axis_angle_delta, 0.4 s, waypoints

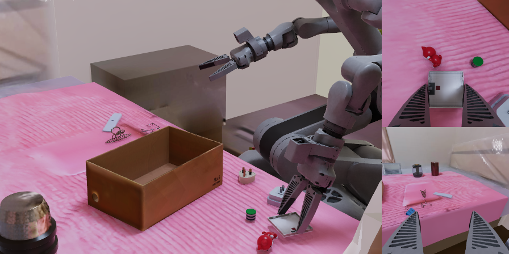R 341 -272 162, 93 -3 -37, -2 -100 3, 119. L 393 577 35, 39 3 -92, 7 -100 0, 82. Camera 1016 1764 833, -27 -88 -38, -96 29 0

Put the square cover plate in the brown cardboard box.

left position: 0.7 -0.8 4.8; rotation: -0.83 0.50 0.25 0.1; gripper: 4.1
